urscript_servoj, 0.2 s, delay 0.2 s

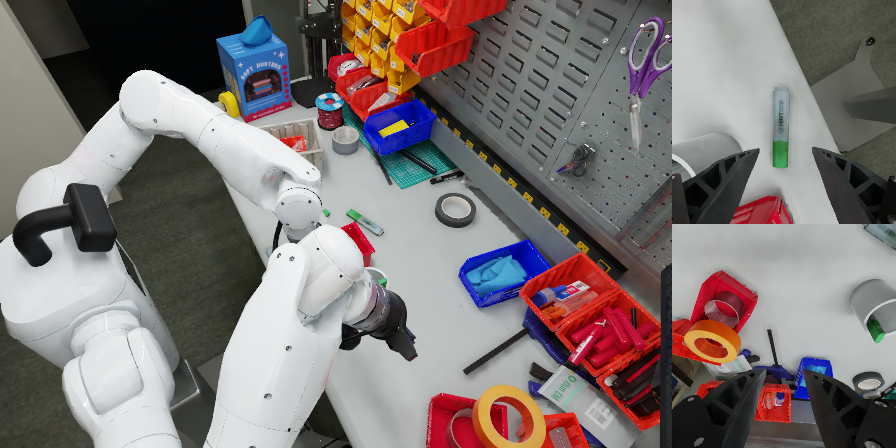R joints 87 -16 -55 -114 6 -53 89, 407 -358 248, 49 -13 -86, 16 99 -6, 31. L joints -34 -91 24 -79 -60 29 -62, 357 -155 90, -2 -19 -98, -85 52 -9, 46. Camera 156 -545 902, 34 53 -78, 83 -56 -1
servoj([1.5100, -0.2827, -0.9563, -1.9862, 0.1004, -0.9250, 1.5591]) # right
rq_move(152) # right
servoj([-0.5913, -1.5954, 0.4231, -1.3818, -1.0444, 0.5119, -1.0843]) # left
rq_move(103) # left

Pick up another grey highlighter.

servoj([1.6025, -0.3196, -1.0583, -1.9960, 0.1050, -0.9346, 1.5627]) # right
rq_move(148) # right
servoj([-0.5695, -1.6335, 0.4183, -1.3486, -1.0466, 0.5069, -1.0786]) # left
